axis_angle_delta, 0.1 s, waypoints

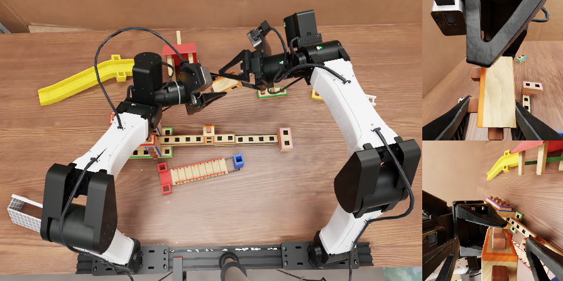R 412 -20 253, 9 89 -44, 26 -45 -85, 72. L 401 8 227, 27 -93 -23, -96 -25 -14, 43. Camera 27 32 872, 34 0 -94, -2 -100 -1

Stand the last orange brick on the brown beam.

right position: 0.3 -0.1 -0.8; rotation: -0.77 0.28 -0.57 2.0; gripper: 7.3
left position: 0.0 0.0 -0.1; rotation: 0.53 -0.74 -0.41 0.4; gripper: 0.0
